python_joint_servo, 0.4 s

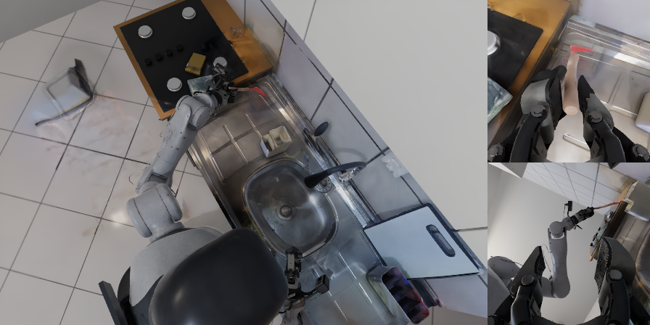R joints -24 -28 -30 -113 4 -49 -45, 297 -62 200, 46 81 35, 45 13 -88, 58. L joints 87 -62 -129 -112 55 1 -63, 436 581 224, 81 30 -51, 38 -92 5, 10. Camera 153 25 1203, 16 26 -95, 86 -51 0
right.servo_j([-0.416, -0.489, -0.516, -1.981, 0.062, -0.855, -0.785])
right.gripper.move(0.058)
left.servo_j([1.515, -1.078, -2.245, -1.947, 0.962, 0.012, -1.093])
left.gripper.move(0.010)

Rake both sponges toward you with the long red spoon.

left.servo_j([1.639, -1.180, -2.272, -1.952, 0.978, -0.051, -0.970])
left.gripper.move(0.000)
